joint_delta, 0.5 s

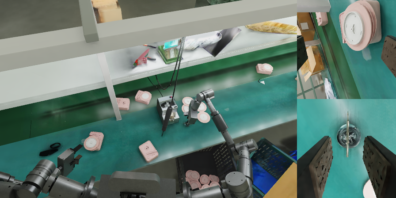R joints 144 -70 -106 -68 54 106 -54, 547 -318 83, -1 4 -100, 99 -11 -1, 30. L joints 114 22 -22 -135 81 59 -42, 243 412 143, 79 -27 -55, -52 18 -84, 77. Camera -98 -49 1263, 57 3 -82, 6 -100 0

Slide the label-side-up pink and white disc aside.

R383471629462451357644501 L500500500500500500500501
